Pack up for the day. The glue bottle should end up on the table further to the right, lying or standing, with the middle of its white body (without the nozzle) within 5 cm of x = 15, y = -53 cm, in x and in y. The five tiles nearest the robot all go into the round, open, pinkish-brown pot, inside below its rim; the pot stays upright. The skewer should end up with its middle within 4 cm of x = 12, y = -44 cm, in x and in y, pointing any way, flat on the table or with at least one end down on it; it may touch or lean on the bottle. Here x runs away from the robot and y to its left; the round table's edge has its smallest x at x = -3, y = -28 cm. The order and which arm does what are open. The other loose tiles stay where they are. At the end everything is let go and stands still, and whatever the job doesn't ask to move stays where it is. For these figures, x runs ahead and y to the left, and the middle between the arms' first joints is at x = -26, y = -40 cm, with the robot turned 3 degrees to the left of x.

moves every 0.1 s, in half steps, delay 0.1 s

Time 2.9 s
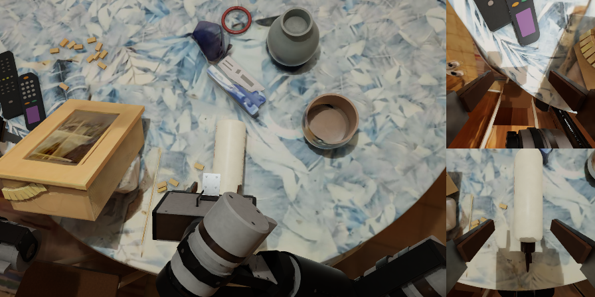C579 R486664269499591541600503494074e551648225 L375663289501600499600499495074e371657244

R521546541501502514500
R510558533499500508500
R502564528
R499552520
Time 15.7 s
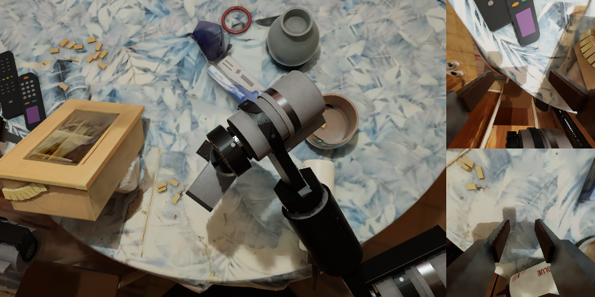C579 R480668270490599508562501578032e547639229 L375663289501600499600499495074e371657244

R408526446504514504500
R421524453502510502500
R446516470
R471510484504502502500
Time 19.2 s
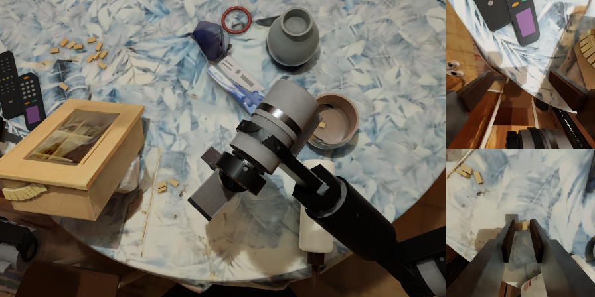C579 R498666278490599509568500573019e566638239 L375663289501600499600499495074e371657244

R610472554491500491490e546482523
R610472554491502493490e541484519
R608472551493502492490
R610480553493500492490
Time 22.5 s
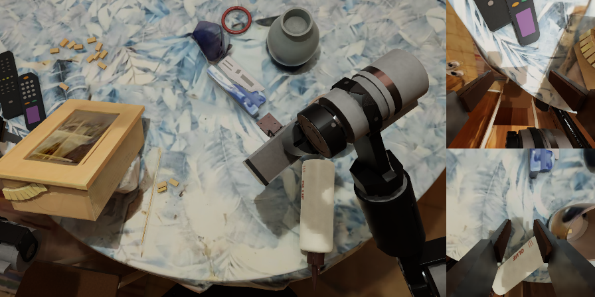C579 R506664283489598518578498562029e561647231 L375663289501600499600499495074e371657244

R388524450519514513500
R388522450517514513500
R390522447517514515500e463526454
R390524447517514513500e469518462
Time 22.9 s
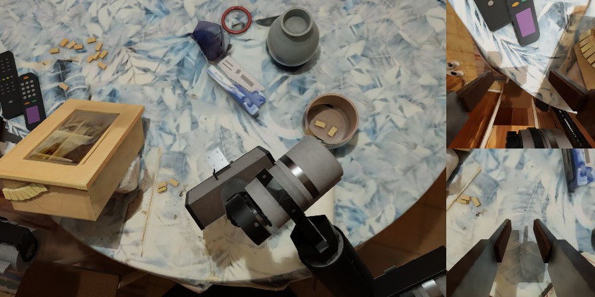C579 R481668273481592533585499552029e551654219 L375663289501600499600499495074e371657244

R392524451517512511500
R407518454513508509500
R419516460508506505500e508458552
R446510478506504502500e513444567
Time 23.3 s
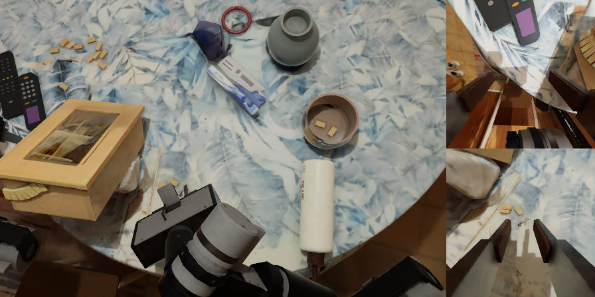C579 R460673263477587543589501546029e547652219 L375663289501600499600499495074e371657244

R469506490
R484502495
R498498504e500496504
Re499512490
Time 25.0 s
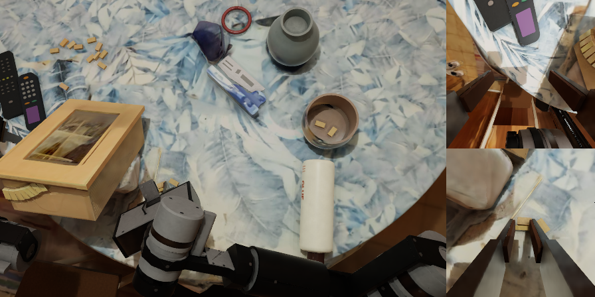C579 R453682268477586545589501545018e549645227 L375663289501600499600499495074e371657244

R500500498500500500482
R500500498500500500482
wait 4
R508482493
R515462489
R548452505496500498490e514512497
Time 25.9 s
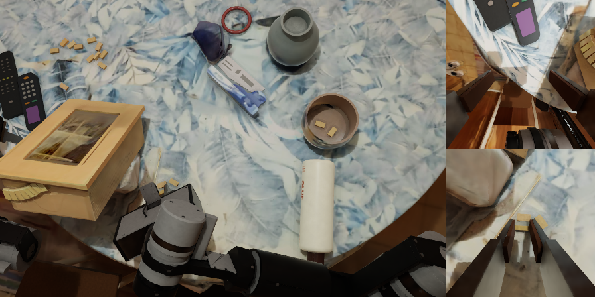C579 R455679266477586545589500545018e551646228 L375663289501600499600499495074e371657244

R580452521492500497490e530516504
R599464537486500495490
R610470551483500491490
R612474556481502489490
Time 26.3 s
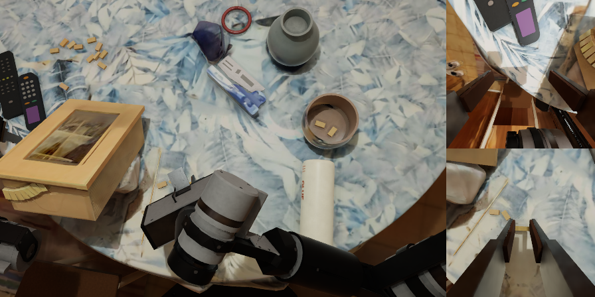C579 R478670275483593534589500545018e560645233 L375663289501600499600499495074e371657244

R612476556479500489490e540484525
R612476556477500490490e536482524
R610478554475502490490
R612476556477500490490
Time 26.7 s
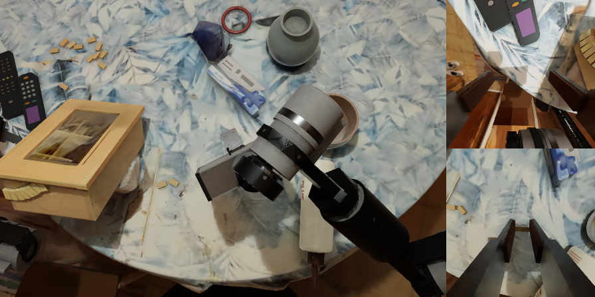C579 R500666285490598519590500545018e568640239 L375663289501600499600499495074e371657244

R614476556479500489490
R614478556481502489490e534466524
R612482556483500491490e513478513
R598506547488500495490
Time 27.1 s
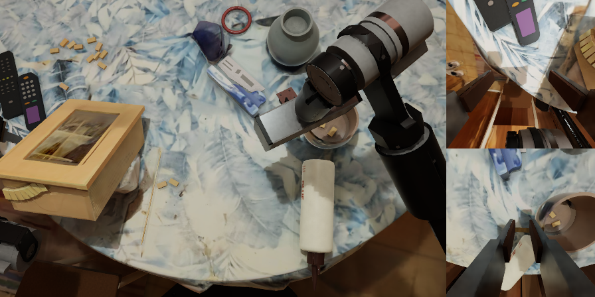C579 R525662296498600504589500545018e577633244 L375663289501600499600499495074e371657244

R585526542492500497490
R558548530
R533566516e507538481
R516560505e492540476
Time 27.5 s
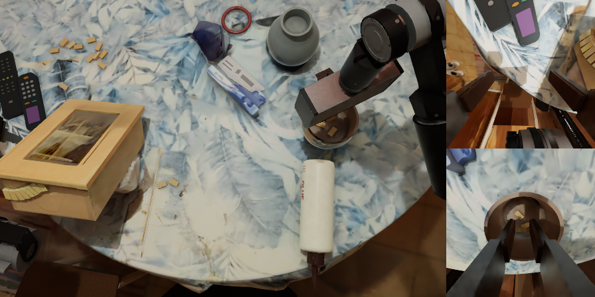C579 R538671303500600501589500545018e582635244 L375663289501600499600499495074e371657244

R502544498
R498522498498500500514
R500506500500500500510
hold
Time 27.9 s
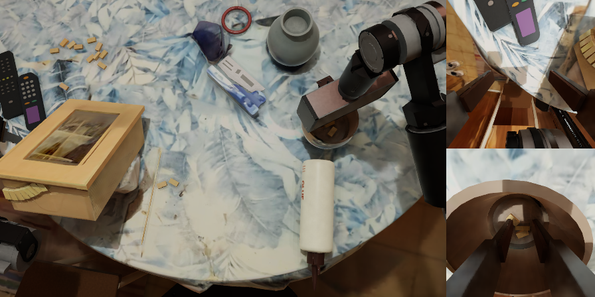C579 R538677303500600500590500545030e581639242 L375663289501600499600499495074e371657244

hold
hold
hold
hold
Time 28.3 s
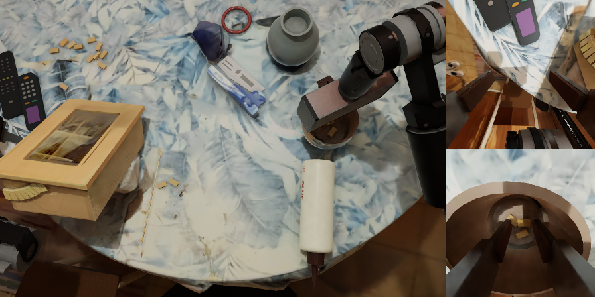C579 R538676303500600500589500545028e580638242 L375663289501600499600499495074e371657244

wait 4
R498474500
R498450500
R477438494500498500500
R459436485500494502500
R424458471502478506500e445492492
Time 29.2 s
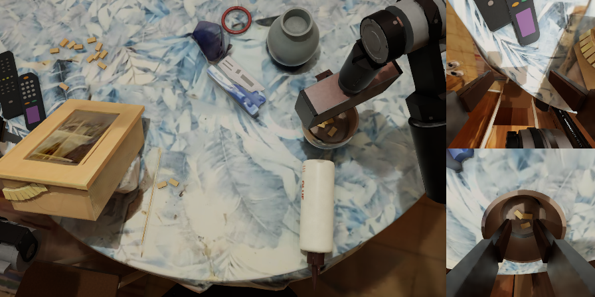C579 R534665301499600500588501547028e577635243 L375663289501600499600499495074e371657244

R397480461507464510500e434510480
R385502454507452516500
R382514452507444516500
R384520452507440516500
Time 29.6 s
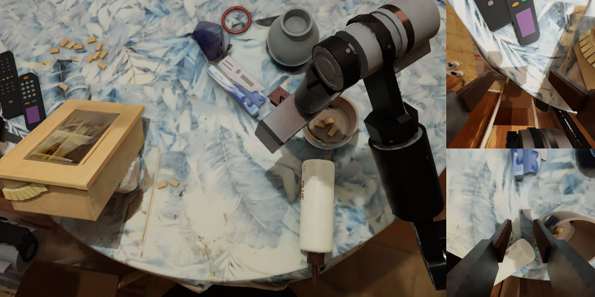C579 R510664292489599503566505575028e566636240 L375663289501600499600499495074e371657244

R386520452507438518500
R388520452507438518500
R386520452507436518500
R386520452507440518500
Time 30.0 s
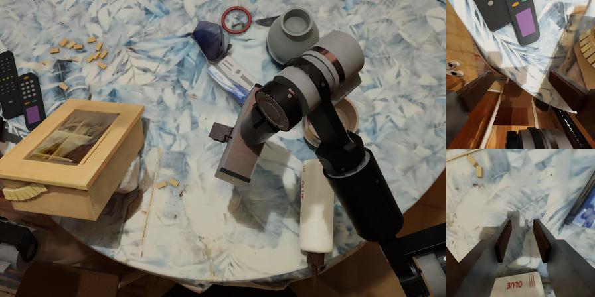C579 R485668283474597500522506597028e558639235 L375663289501600499600499495074e371657244

R384520450507444516500
R397518455507456512500
R411514460505466510500
R438510472502478506500
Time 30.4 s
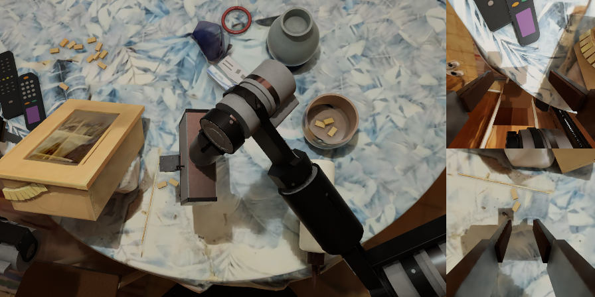C579 R463672273466594494487501599028e549638232 L375663289501600499600499495074e371657244

R461506481500490502500
R481502491
hold
hold
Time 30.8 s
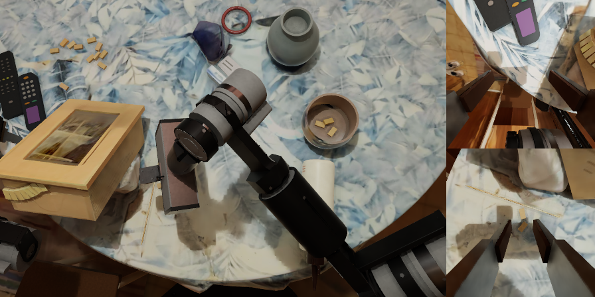C579 R458673271465593493482501598028e547637231 L375663289501600499600499495074e371657244

hold
R488520497502498500500
R476540496
R482540495
R488534497
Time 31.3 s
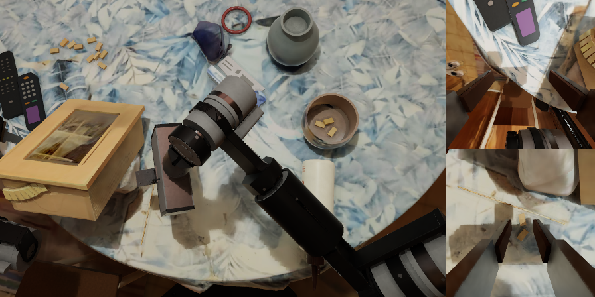C579 R454680270465593493482500598028e547636232 L375663289501600499600499495074e371657244

R492524499
R496514500
R496508498
R498506500
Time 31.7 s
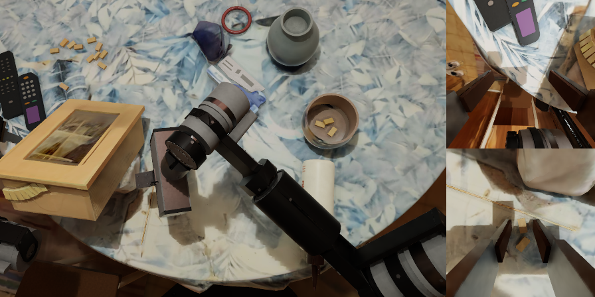C579 R453683270465593493481500598028e548636232 L375663289501600499600499495074e371657244

R500502500500500500472
R500500500500500500472
R500500500500500500492
R500500500500500500492
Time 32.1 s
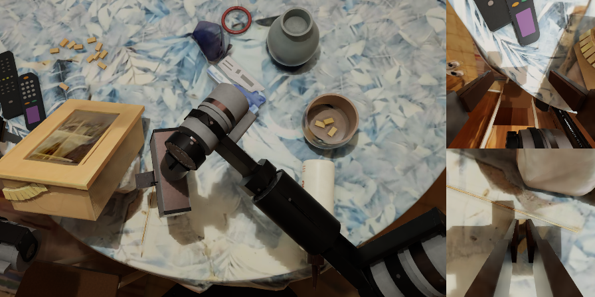C579 R453683270465593493481500598009e549636233 L375663289501600499600499495074e371657244

R500500500500500500492
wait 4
R512480503
R524460506
R560452522500504496492
R591450534501508492492
R605460543501512490492e548502521
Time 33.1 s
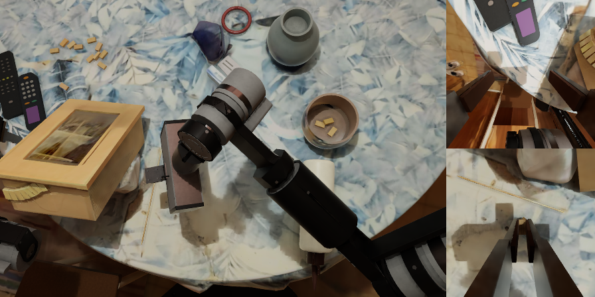C579 R465674273468595494484501599009e555635237 L375663289501600499600499495074e371657244

R611470544501514486492e545504515
R613474542501516484492
R613474544501518484492
R613476546501518484492
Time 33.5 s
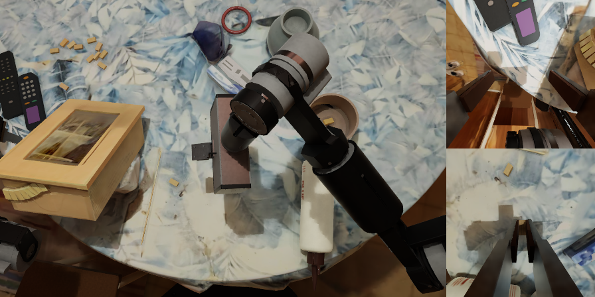C579 R490668283479598498496502600009e565634241 L375663289501600499600499495074e371657244

R615476546501518482492e537492513
R615476544501518482492e526498506
R613478542499518484492
R613482542499516486492
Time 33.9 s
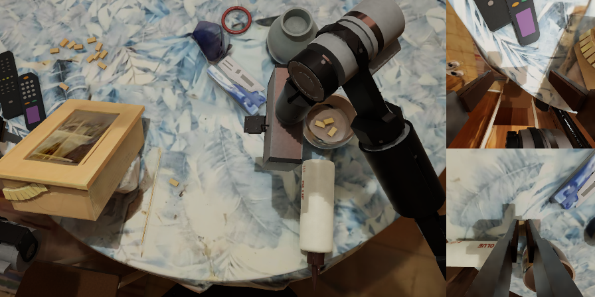C579 R515663292493600499510501599009e574632244 L375663289501600499600499495074e371657244

R613484542501512488492
R601506537501510492492
R586526532500506494492
R558550520e519532485
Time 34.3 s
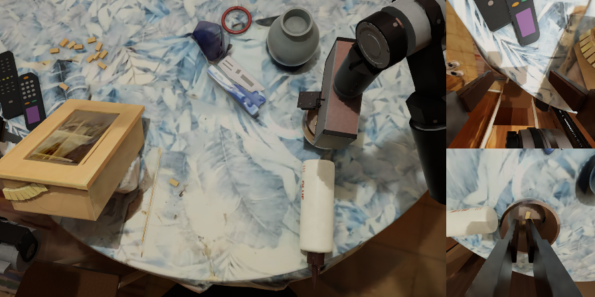C579 R537664300500600500517500599009e581634245 L375663289501600499600499495074e371657244

R531568512e502546474
R510560501
R504542500
R500522500500500500514
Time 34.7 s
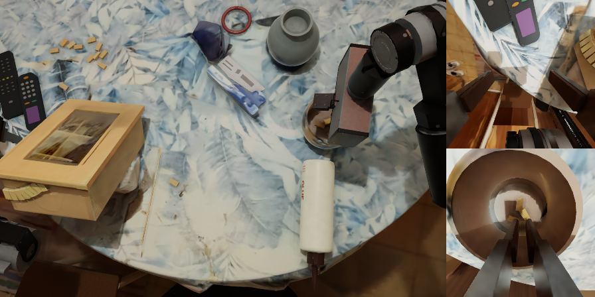C579 R540676302500600500517500598012e583640242 L375663289501600499600499495074e371657244

R500506498500500500510
hold
hold
hold
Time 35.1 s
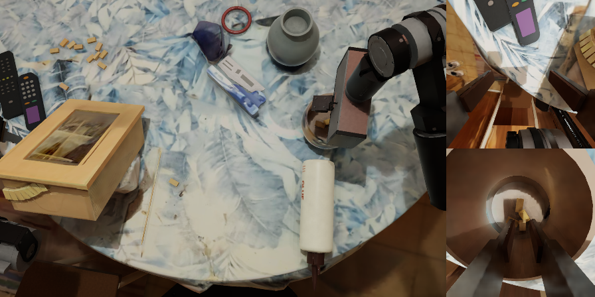C579 R540676302500600500517500598018e583640242 L375663289501600499600499495074e371657244

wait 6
R500476500
R500452500
R479440493
R461436487500502502500
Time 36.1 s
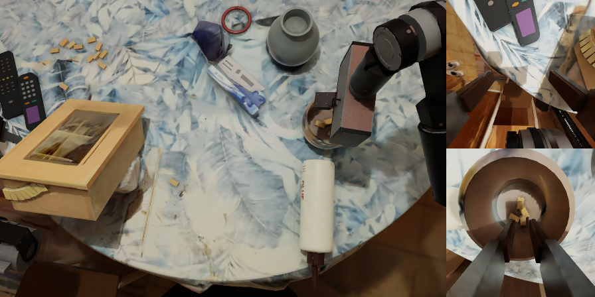C579 R538666300500600500518500598018e578637242 L375663289501600499600499495074e371657244

R428456473502506504500e435490492
R403478463504510506500e420508477
R387502454503512510507
R384516452503514512507
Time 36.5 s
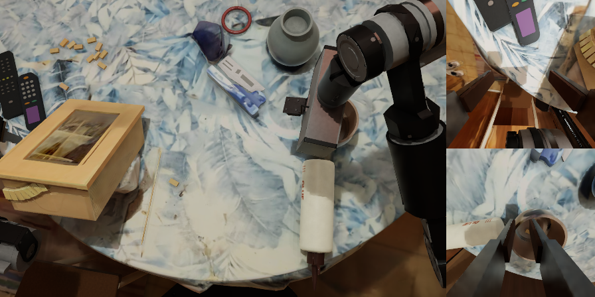C579 R520663294496600502525499597022e567637240 L375663289501600499600499495074e371657244

R384520450503514512500
R384520450505516512500
R386520450505518512500
R386522450503516512500
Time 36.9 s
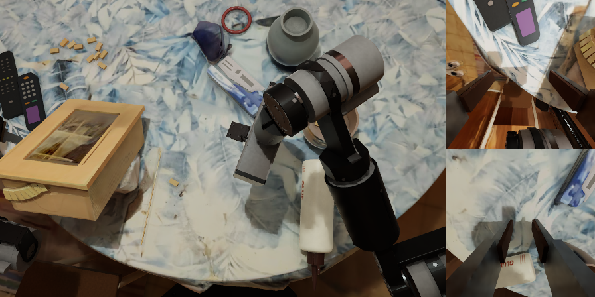C579 R496667283487599507538499592025e554642231 L375663289501600499600499495074e371657244

R386522450503514512500
R386520450503514510500e475500486
R401518457503512508500e501484516
R419516466502508504500
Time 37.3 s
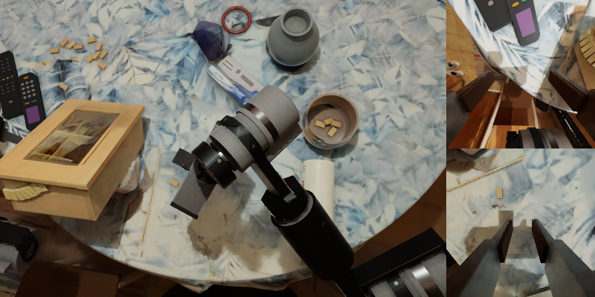C579 R472671273480597510548501587025e546642227 L375663289501600499600499495074e371657244

R444512476
R465506486502502500500
R484502495
hold
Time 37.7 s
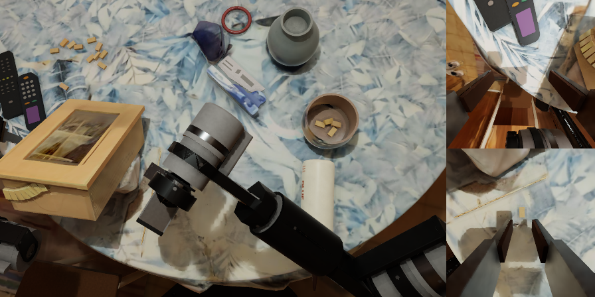C579 R463673269480597512551500586025e547638231 L375663289501600499600499495074e371657244

hold
hold
R490520505502498502500
R480540507502496502500
R486542505
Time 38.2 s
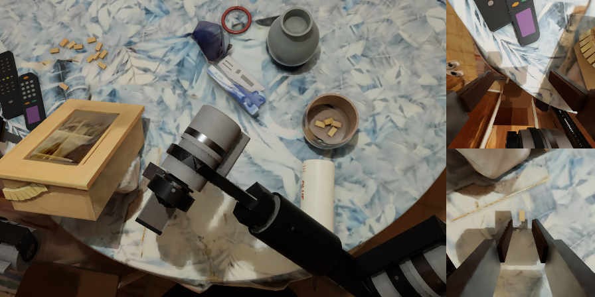C579 R460678271478597512549500587025e548638231 L375663289501600499600499495074e371657244

R492534507
R494524502
R496516500
R498510500
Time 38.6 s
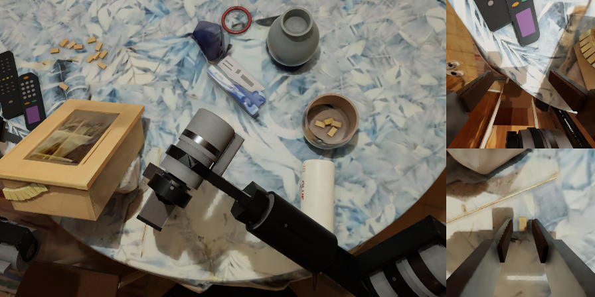C579 R459683271478597512549500587025e548639231 L375663289501600499600499495074e371657244

R500506500
R500502500500498500475
R500502500500498500475
R500500500500500500492
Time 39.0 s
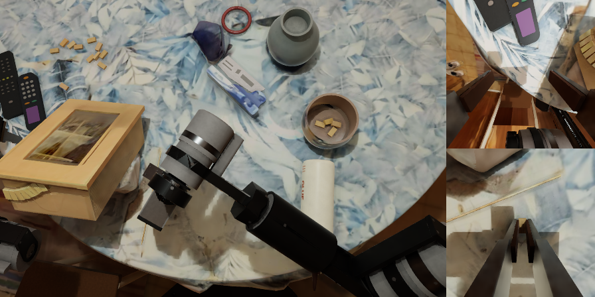C579 R459683271478597512549500587009e548638232 L375663289501600499600499495074e371657244

R500500500500500500492
R500500500500500500492
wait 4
R506476500
R514450499
R547438513498500498492
R578436525496500494492
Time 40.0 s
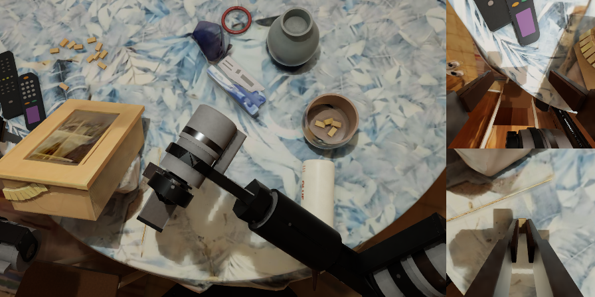C579 R467673272480597510548501588009e552636235 L375663289501600499600499495074e371657244

R603450539495500492492e542494523
R615462546495500490492e547502519
R619474546493502490492
R622476548495502488492
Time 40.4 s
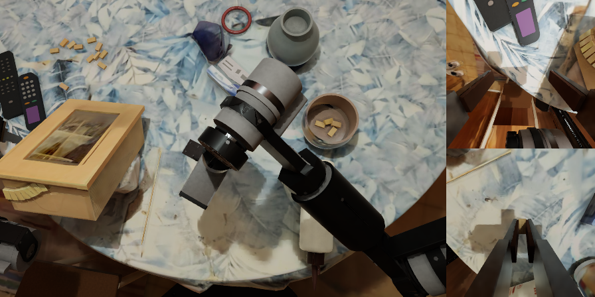C579 R488666280487599507548501587009e561634239 L375663289501600499600499495074e371657244

R622476548495500488492
R622476550493500488492e543492515
R622480550493502488492e535496510
R619482546493502490492
